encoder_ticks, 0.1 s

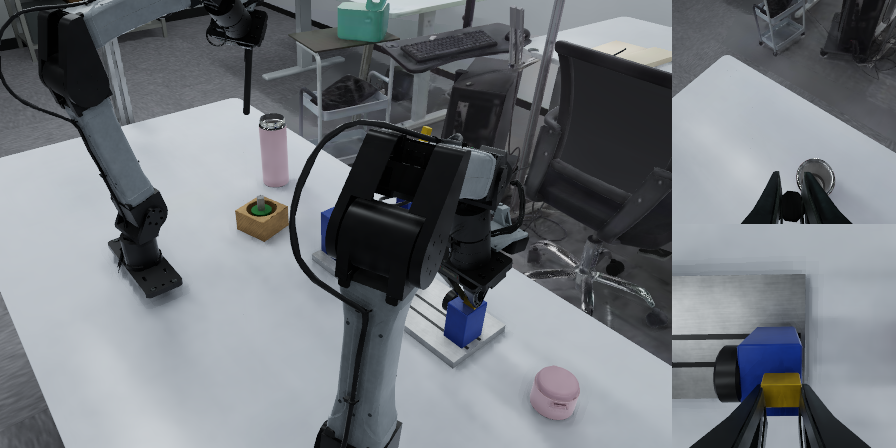R joints 23 98 73 -52 5 20, 335 -184 108, 23 1 -97, 4 -100 0, 22. L joints 10 77 87 -52 -27 -13, 339 447 344, 58 56 -59, 62 -78 -13, 14. Camera -234 -591 692, 50 66 -56, 79 -61 0
2307,3164,2875,1459,2103,2277,22,2161,2923,3042,1456,1743,1905,14

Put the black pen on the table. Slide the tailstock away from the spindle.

2296,3165,2870,1471,2107,2260,0,2263,2918,3101,1297,1891,2205,0
